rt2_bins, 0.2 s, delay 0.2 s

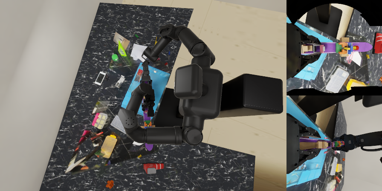R 273 -33 80, -26 90 -35, 96 27 -1, 48. L 239 100 87, 2 31 -95, 96 26 11, 39. Camera 245 211 1259, 4 -19 -98, -98 -21 0

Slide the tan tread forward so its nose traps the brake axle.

0 128 128 128 128 128 128 141 128 128 126 129 127 128 178
